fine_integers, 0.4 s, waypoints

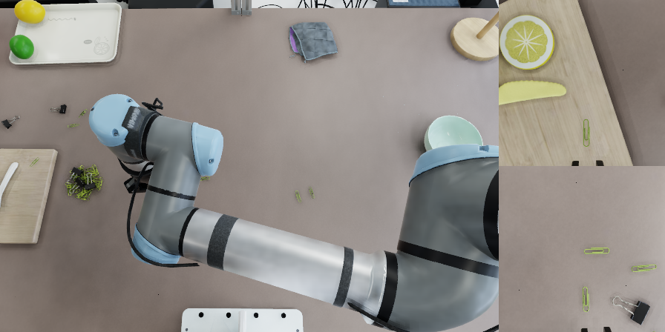R 404 188 55, 0 0 -100, 54 -84 0, 18. L 464 620 65, 0 0 -100, 94 -35 0, 18. Camera 181 -11 785, 34 -1 -94, -1 -100 1
40391,18798,5459,30099,8900,47,1826,46386,61985,6503,25779,17947,-10,1816

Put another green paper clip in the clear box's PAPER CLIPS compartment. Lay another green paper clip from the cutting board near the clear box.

40247,18975,5284,30136,8858,-33,1764,46426,62058,6249,25687,18061,-8,1756
